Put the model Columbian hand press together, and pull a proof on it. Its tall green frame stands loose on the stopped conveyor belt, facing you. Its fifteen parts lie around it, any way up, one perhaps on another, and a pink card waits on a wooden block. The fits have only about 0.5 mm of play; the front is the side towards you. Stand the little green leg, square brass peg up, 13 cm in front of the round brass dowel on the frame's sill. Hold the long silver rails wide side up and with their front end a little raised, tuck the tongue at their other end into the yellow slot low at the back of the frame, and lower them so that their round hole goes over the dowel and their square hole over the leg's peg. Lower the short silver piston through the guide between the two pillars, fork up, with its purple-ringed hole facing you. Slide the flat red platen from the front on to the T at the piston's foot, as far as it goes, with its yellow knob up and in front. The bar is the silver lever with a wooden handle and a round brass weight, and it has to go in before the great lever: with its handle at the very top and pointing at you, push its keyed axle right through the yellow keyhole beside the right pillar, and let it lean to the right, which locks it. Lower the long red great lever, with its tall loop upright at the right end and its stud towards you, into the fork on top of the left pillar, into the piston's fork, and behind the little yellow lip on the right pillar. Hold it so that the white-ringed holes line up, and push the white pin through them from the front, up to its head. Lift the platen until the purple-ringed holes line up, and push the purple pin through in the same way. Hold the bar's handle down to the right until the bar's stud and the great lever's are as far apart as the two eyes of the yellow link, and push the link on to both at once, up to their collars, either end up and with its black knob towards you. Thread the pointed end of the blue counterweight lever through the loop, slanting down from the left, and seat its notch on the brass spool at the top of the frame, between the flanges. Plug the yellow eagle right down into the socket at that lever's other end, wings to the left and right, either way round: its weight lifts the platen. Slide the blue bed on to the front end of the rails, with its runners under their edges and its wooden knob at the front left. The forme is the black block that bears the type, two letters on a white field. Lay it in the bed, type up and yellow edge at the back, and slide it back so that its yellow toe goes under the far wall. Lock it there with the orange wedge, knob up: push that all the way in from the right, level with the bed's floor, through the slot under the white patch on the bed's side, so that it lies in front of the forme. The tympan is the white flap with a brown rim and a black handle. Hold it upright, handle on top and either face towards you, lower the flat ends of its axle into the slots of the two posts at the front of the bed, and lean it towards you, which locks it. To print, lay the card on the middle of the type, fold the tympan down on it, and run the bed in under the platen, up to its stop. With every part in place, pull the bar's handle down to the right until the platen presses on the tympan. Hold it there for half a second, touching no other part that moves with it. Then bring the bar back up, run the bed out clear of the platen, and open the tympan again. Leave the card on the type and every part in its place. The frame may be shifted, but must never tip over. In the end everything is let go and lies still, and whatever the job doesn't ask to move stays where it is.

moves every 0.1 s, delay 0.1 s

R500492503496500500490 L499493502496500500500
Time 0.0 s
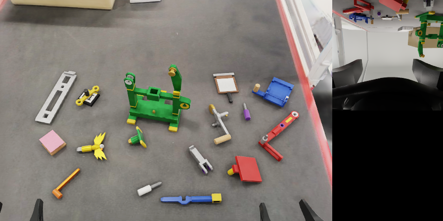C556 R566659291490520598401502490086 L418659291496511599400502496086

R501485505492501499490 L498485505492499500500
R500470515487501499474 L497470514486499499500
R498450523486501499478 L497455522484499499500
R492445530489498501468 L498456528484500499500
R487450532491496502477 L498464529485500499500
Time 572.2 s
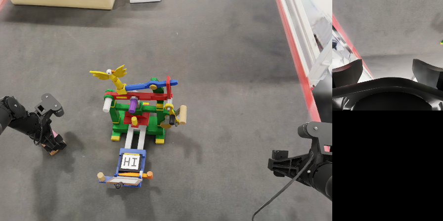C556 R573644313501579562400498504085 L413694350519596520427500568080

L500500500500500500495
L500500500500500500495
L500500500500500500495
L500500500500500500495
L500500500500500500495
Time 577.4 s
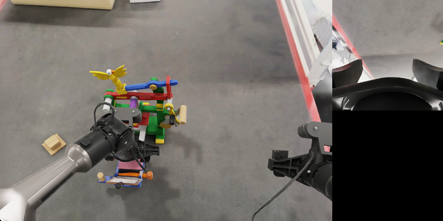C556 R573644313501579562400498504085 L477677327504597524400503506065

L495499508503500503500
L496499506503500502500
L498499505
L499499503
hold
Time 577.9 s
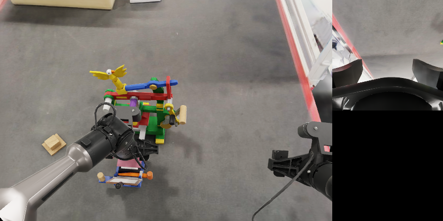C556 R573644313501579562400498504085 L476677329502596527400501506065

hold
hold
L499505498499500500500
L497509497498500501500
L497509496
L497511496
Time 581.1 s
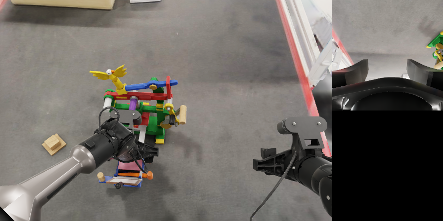C556 R562642315494579561401503487066 L476682330502596527400500505085

R462497502500486494485 L499497503
R464497501500486494493 L499496503
R463496499501486494485 L502487500502500499500
R462496498502486494485 L504477496
R463496497502486494493 L505471493502502499500
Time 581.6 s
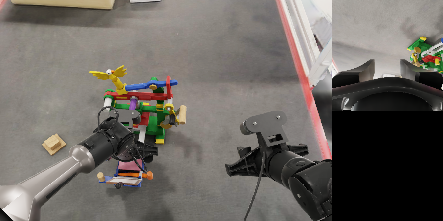C556 R544640316487580559407511464037 L475680330502596528400501504085

R462496496502486493494 L497470494502501499500
R461496495503485492494 L491472495502500499500
R466496495503487493500 L488476496
R466497495504486492500 L478477499503500499500
R465497495504486491500 L469478501505500498500
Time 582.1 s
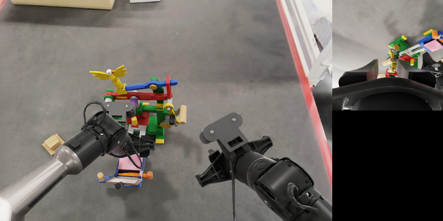C556 R526640315480580557418519445031 L472669329504595532400503504085

R470497496504487491500 L469482501505500498500
R470497494504487492500 L468483501506501497500
R470497492505487492500 L468482501507501497500
R469496491506486492500 L468482501507501497500
R468497489506486492500 L468482499508501498500
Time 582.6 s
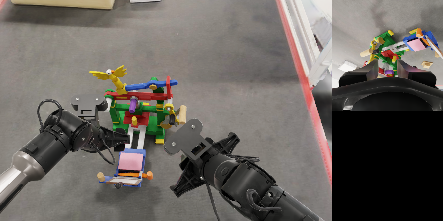C556 R510640312476580555433527431031 L457660330506592540400506502085

R467498487506486492500 L467483498509501499500
R468498487506486492500 L468484498509500499500
R468499485506486492500 L468485496509500499500
R469499483506486493500 L469485494509500500500
R469500482506487493500 L470486493509500500500
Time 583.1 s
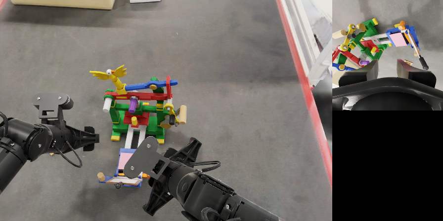C556 R495642306472580553449535421031 L443653327506587549400507500085

R480497488506490495500 L480490497508501500500
R486497491506492496500 L479491495508500501500
R490496492505493497500 L476490492509500502500
R488495492506493497500 L473489489510499502500
R491493494505495498500 L479491494508500502500
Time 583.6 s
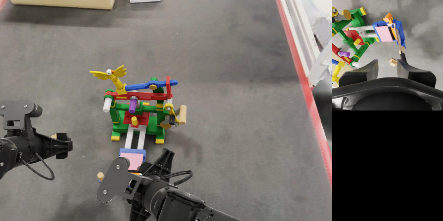C556 R484646300470581551463539416031 L430648322503582558400505498085

R493492496505495499500 L484495495506500502500
R495491497505496500500 L487498496505500502500
R496491497505496500500 L489499496505500502500
R497491498505496500500 L491500499504501501500
R498490499505497500500 L493500501504501501500
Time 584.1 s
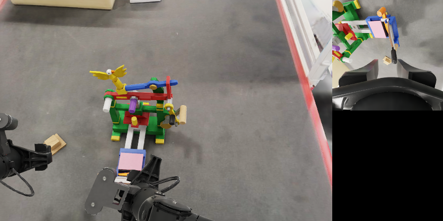C556 R479648296468581550469541414031 L421645315498577564400501496085

R499489500505497500500 L495501503503501501500
R500489500505498500500 L497501505
R501489501505498500500 L497501506503501500500
R501489501505498500500 L497501505
R501488501505498500500 L497501505503501500500
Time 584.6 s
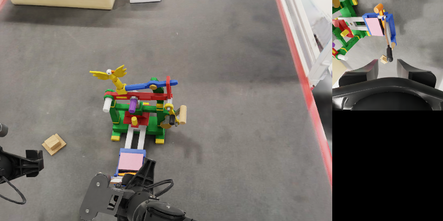C556 R477649295468581549472542414031 L418644312497576565400499495085

R502487502504498501500 L499501508
R504487503504499501500 L501502510
R505487503504499501500 L502502511
R505487503504500501500 L503502512
R505487503504500501500 L503502512
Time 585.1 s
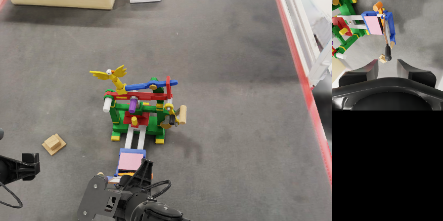C556 R476649295467580550473543414031 L417644311496575567400499495085

R505488503503500501500 L503503510
R505490501 L502503507
R504493501 L501502504
R503497501
R502500501
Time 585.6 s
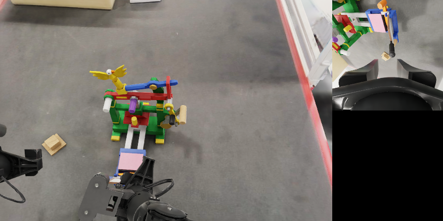C556 R477646296466579552473544415031 L417644314497574567400500496085

R502501501
hold
hold
hold
R496507506497501502500
R492513511493502504500
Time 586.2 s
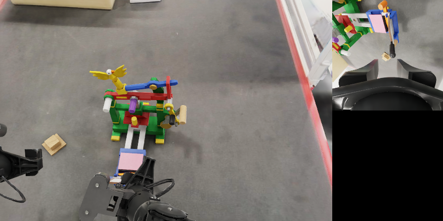C556 R477646296467579552473545415031 L417645314497574567400500496085

R486517517489502507500
R480520519486501510500
R478521517489500508495
R479520514493500507495
R483512513492501508491
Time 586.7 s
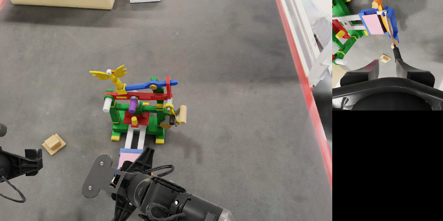C556 R474651303461582543467532411028 L417645314497574567400500496085

R489510515489502509493
R494510515486503508500
R496512513485504507500
R496513510485504507500
R496514508485503506500
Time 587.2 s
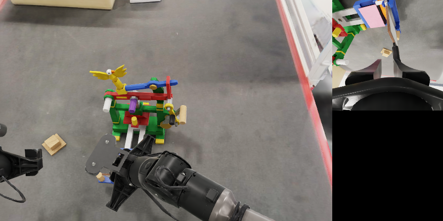C556 R472650309453581536462518409020 L417645314497574567400500496085

R496508508485503508500
R494500508486504510500
R492495509487505511500
R492495509487505511500
R492495512483506514500
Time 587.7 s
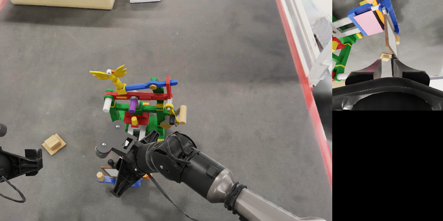C556 R473654314450583524456500410020 L417645314497574567400500496085

R493495516479508516500
R493497519478510517500
R493499520478511516500
R492498511483508512500
R493500508487509510500
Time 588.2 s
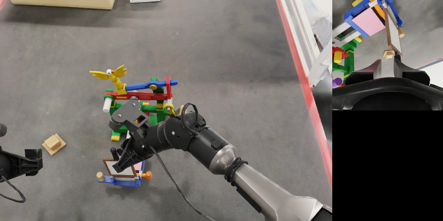C556 R474655323441580514448476418020 L417644314497574567400500496085

R493501505490509510500
R494501506491510510500
R494502507491510509500
R495503506491509508500
R494501503492508508500
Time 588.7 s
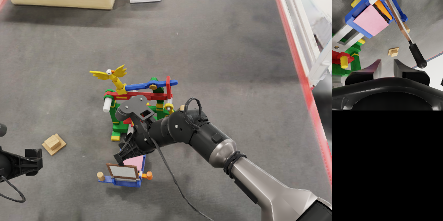C556 R474657327439578514442469425020 L417644314497574567400500496085

R494498503494509509500
R494495505495511509500
R493493506495513510500
R493491504495511510500
R493491501496507508500
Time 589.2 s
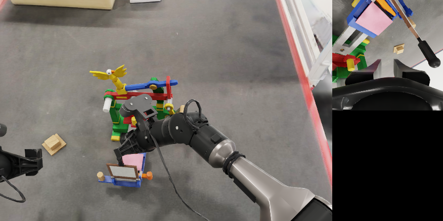C556 R474659330438576519436465432020 L417644314497574567400500496085

R493491497497504507500
R493491496497503507500
R493491496497503506500
R493491495497503506500
R494491496497502506500
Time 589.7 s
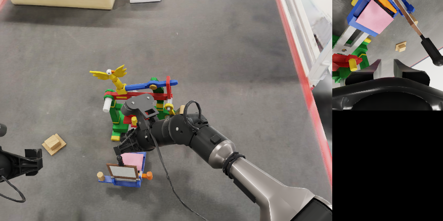C556 R474659331437575521434463435020 L417644314497574567400500496085

R495492496498501505500
R497495498
R499498499
hold
hold
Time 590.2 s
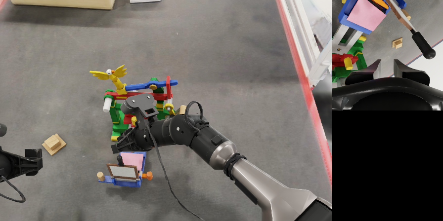C556 R473657330434572521435458437020 L417644314497574567400500496085

hold
hold
R500500500500500500495
R500500500500500500495
R500500500500500500495
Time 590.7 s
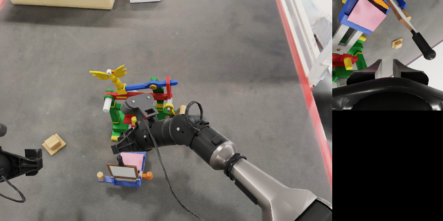C556 R473657330434572520435459436017 L417644314497574567400500496085

R500500500500500500495
R500500500500500500495
R500500500500500500495
R500500500500500500495
R500500500500500500495
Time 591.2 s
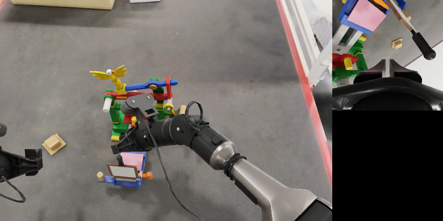C556 R473657330434572520435459436004 L417644314497574567400500496085

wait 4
R500500500500500500509
hold
hold
hold
R506497500500500499514
R512495499499500499510
R518489495500500498521
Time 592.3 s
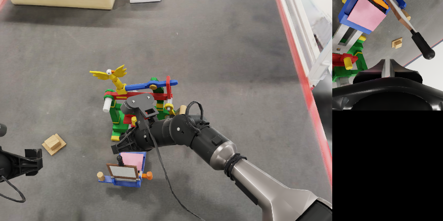C556 R473656329434572521435459436012 L417644314497574567400500496085

R523485492501499497517
R524480483505496495510
R523477476507494493500
R519482474510492489500
R513488474511491487500
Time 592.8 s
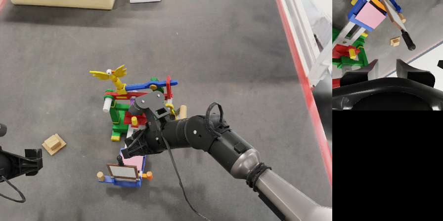C556 R482645323436573524437468429029 L417644314497574567400500496085

R501501478510490486500
R493509484508491486500
R490513491506493488500
R490510496505496491500
R491510499504497493500
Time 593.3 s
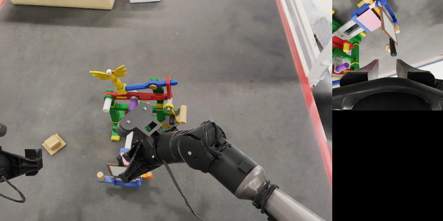C556 R479643314444579525445487418029 L417644314497574567400500496085

R492511500503498493500
R492511501503498494500
R492510501503498494500
R493510501503498494500
R494509502503499495500
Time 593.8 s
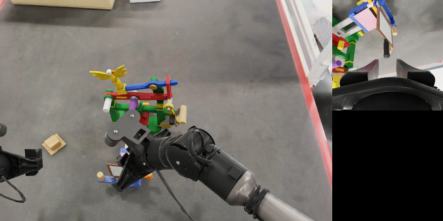C556 R477644311446580526448493415029 L417644314497574567400500496085

R496509504502500496500
R498509506501501497500
R498509508501501497500
R498509508501501497500
R498508508501501497500
R498508507
